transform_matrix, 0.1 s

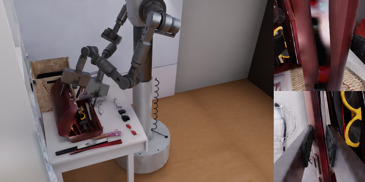R 417 119 61, 39 35 -85, 92 -6 40, 17. L 562 238 262, 43 3 -90, 90 8 43, 94. Base. Camera 543 1782 1303, -22 -80 -56, -96 27 0
right matrix: -0.093 0.915 0.392 0.417 0.934 -0.056 0.352 0.119 0.344 0.399 -0.850 0.061; gripper: 0.017
left matrix: -0.087 0.901 0.425 0.562 0.996 0.081 0.032 0.238 -0.006 0.426 -0.905 0.262; gripper: 0.094
base: 0.000 0.000 0.000

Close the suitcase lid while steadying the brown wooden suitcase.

right matrix: -0.093 0.915 0.392 0.417 0.934 -0.056 0.352 0.118 0.344 0.399 -0.850 0.061; gripper: 0.006
left matrix: -0.086 0.900 0.427 0.551 0.996 0.080 0.031 0.237 -0.006 0.428 -0.904 0.260
